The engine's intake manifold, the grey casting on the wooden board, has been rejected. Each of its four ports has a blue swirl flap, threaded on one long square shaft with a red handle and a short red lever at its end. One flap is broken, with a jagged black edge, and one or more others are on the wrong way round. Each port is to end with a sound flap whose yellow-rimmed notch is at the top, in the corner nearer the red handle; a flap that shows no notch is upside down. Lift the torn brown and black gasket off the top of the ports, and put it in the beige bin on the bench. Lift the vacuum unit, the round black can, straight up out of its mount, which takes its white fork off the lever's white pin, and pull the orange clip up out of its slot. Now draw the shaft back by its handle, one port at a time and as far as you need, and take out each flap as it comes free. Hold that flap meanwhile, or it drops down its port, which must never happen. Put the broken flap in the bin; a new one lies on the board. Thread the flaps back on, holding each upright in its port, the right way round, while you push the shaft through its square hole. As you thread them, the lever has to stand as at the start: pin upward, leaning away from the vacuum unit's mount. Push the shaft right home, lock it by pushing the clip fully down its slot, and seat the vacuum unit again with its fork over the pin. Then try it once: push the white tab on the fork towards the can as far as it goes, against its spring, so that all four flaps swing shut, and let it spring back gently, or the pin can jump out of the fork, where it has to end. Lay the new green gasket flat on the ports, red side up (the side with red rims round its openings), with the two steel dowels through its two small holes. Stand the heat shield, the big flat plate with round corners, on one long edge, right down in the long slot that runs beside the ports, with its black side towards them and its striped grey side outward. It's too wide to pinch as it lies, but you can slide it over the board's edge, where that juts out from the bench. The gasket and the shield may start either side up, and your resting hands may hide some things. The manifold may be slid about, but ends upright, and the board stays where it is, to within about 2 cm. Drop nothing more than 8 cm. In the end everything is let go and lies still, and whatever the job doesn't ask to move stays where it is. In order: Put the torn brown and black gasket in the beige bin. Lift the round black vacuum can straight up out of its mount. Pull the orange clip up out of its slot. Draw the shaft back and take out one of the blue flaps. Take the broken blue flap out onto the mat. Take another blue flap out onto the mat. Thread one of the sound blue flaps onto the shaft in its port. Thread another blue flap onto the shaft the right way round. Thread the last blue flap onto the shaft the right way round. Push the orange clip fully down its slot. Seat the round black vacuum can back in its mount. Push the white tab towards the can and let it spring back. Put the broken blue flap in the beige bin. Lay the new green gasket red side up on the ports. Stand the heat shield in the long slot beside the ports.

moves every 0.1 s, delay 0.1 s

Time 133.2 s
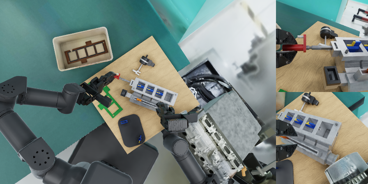C587 R521839247479593531501532405019e564784149 L463856293557567549474570434016e364757256

R491504473508490486500e509490480
R491505473508490486500e507491482
R491505474508490486500
R489506474507491486500
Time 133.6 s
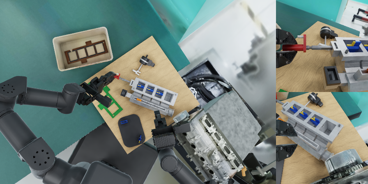C587 R520840238495591542522542412019e566781141 L463856293557567549474570434016e364757256

R488508474507491486500
R488509475508491487500
R488511475508491487500
R488512475507491486500
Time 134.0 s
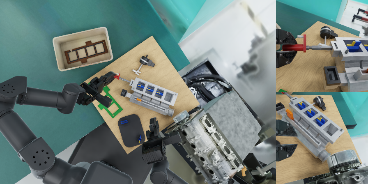C587 R517841230509583555541547422019e565782134 L463856293557567549474570434016e364757256

R487512475507491486500
R488513475507491486500
R488514476507492486500
R488514477507492486500
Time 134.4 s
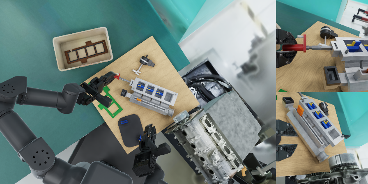C587 R513843222519572567561545435019e561784127 L463856293557567549474570434016e364757256

R487515478507492486500
R488515479507492486500e482509480
R487516480507493486500e481511480
R488516480507494485500
